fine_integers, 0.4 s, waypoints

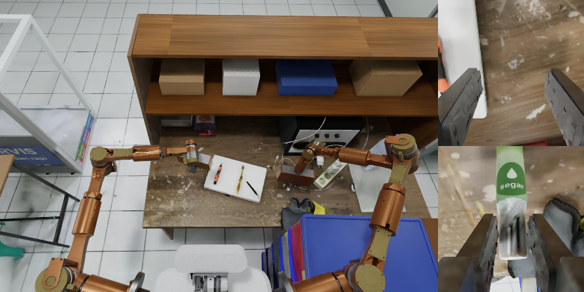R 445 -380 102, -14 6 -99, -18 -98 -3, 15. L 533 76 149, 9 -3 -100, 29 96 0, 34. Camera -6 -6 1338, 48 -2 -88, -1 -100 2
44477,-38016,10165,-30766,2732,2201,1478,53281,7638,14926,4526,30107,-227,3357

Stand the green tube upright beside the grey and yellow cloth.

43517,-36576,9630,-29981,4129,4911,0,53120,7626,14594,4549,30174,-244,3238
